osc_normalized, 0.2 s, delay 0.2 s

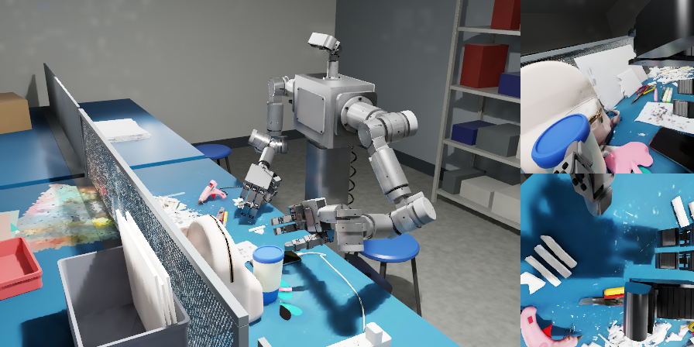R 298 -34 54, 4 -23 -97, -89 -45 7, 74, tips -59 -52 145, -82 -138 145, -57 -155 143, -5 -90 65. L 374 426 168, 94 2 -34, 2 -100 1, 129, tips -62 47 147, -95 192 126, -73 218 119, -11 105 32. Camera 904 1675 855, -32 -88 -34, -94 34 0

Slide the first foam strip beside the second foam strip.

[0.006, 0.105, 0.037, 0.000, 0.000, 0.000, -0.20, 0.000, 0.000, 0.000, 0.000, 0.000, 0.000, 0.000, 0.000, 0.000, 0.000, 0.000, 0.000, 0.000, 0.000, 0.000, 0.000, 0.000, 0.000, -1.00, 0.000, 0.000, 0.000, 0.000, 0.000, 0.000, 0.000, 0.000, 0.000, 0.000, 0.000, 0.000]
